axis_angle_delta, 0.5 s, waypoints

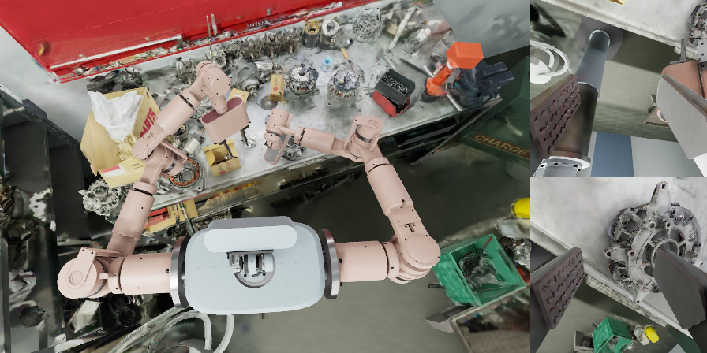R 501 -119 94, 29 -15 -95, 81 -48 32, 56. L 436 54 287, -28 -18 -94, 54 -84 0, 62. Camera -29 -20 1253, 34 -2 -94, -6 -100 0

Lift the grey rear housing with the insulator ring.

right position: 1.4 -1.3 -4.1; rotation: -0.62 -0.09 -0.78 0.9; gripper: 5.7
left position: 0.0 0.0 0.0; gripper: 6.3
